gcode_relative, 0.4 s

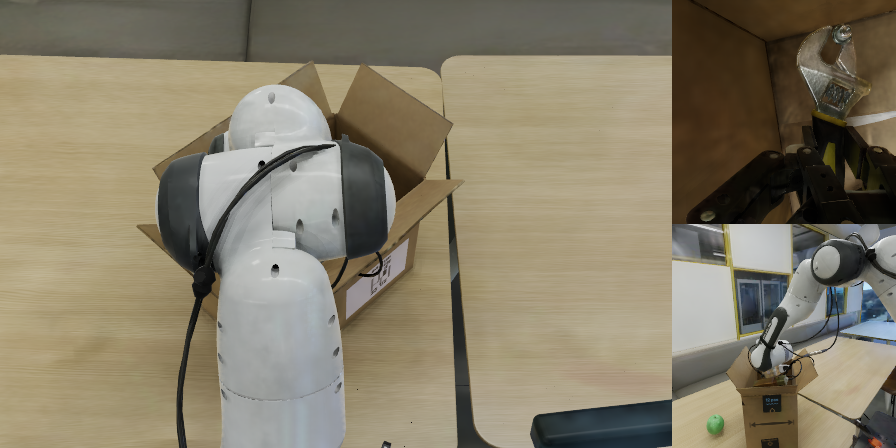R 498 67 105, -32 0 -95, 74 62 -25, 27. Camera -196 -58 1300, 57 5 -82, 9 -100 0

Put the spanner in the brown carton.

G91 G1 X-0.3 Y-0.2 Z-25.0 A0.0 B0.0 C0.0 S0.1
